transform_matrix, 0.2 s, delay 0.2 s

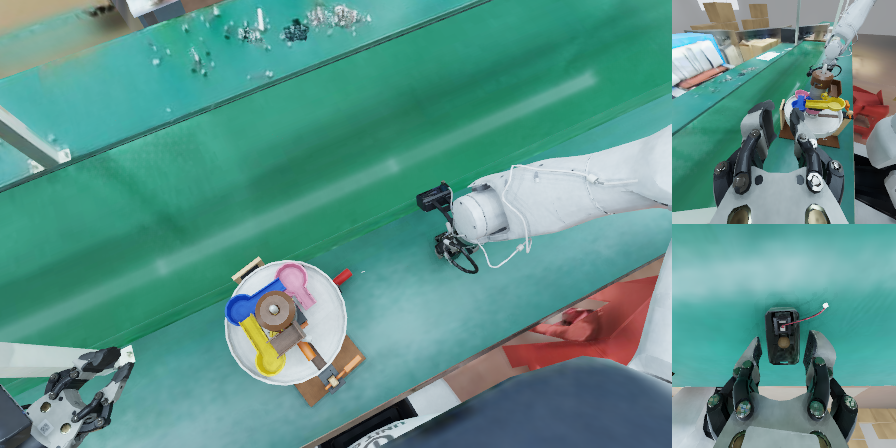R 323 -340 24, 1 0 -100, -3 -100 0, 60. L 346 271 331, 43 -90 -8, -90 -43 0, 19. Camera 216 4 910, 29 -14 -95, -44 -90 0
right matrix: 1.000 -0.030 0.007 0.323 -0.030 -1.000 0.002 -0.340 0.007 -0.003 -1.000 0.024; gripper: 0.060
left matrix: 0.038 -0.902 0.430 0.346 -0.074 -0.431 -0.899 0.271 0.997 0.002 -0.083 0.331; gripper: 0.019

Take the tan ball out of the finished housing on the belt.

right matrix: 1.000 -0.029 0.006 0.322 -0.030 -1.000 0.002 -0.339 0.006 -0.003 -1.000 0.023; gripper: 0.004
left matrix: 0.039 -0.902 0.430 0.346 -0.076 -0.432 -0.899 0.271 0.996 0.002 -0.085 0.330; gripper: 0.020
